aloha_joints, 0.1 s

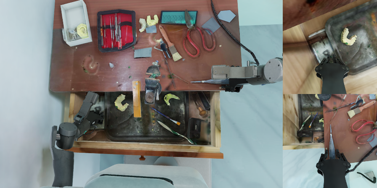R joints 66 73 -88 -106 22 19 52, 359 -235 21, 10 42 -90, 99 -1 11, 37. L joints 35 17 -9 -115 14 49 -37, 257 275 -141, 38 -17 -91, -40 -92 0, 13. Camera 166 -68 952, 16 14 -98, 1 -99 -14
[0.618, 0.293, -0.151, -1.999, 0.242, 0.852, -0.645, 0.17, 1.160, 1.269, -1.531, -1.851, 0.381, 0.331, 0.906, 0.51]

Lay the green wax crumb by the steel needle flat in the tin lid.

[0.618, 0.293, -0.151, -1.999, 0.242, 0.852, -0.645, 0.18, 1.164, 1.271, -1.528, -1.855, 0.382, 0.332, 0.909, 0.53]
